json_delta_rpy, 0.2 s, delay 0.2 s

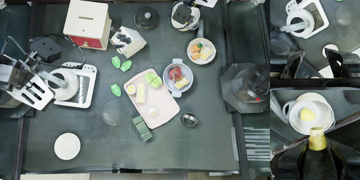R 312 -229 137, 30 -11 -95, 50 86 5, 31. L -52 236 243, -1 2 -100, -63 -78 -1, 42. Camera -141 -11 708, 20 -1 -98, -2 -100 1

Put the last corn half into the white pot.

{"right": {"position": {"x": 4.4, "y": -1.8, "z": -6.4}, "rotation": {"roll": -0.4, "pitch": -0.3, "yaw": 0.4}, "grip": 0.33}}
